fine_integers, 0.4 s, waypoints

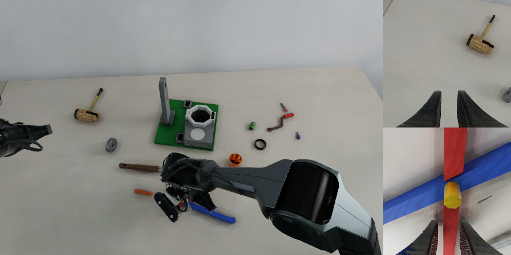R 257 1 16, 16 -19 -97, 80 60 1, 23. L 325 392 235, 64 20 -74, 27 -96 -3, 17. Camera -2 27 714, 56 -3 -83, -5 -100 0
25708,107,1642,12939,26002,-1512,2313,32499,39237,23513,-27940,-3688,-10784,1744

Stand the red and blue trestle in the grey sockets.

25721,118,1861,12960,25994,-1499,0,32498,39236,23512,-27937,-3674,-10771,1706
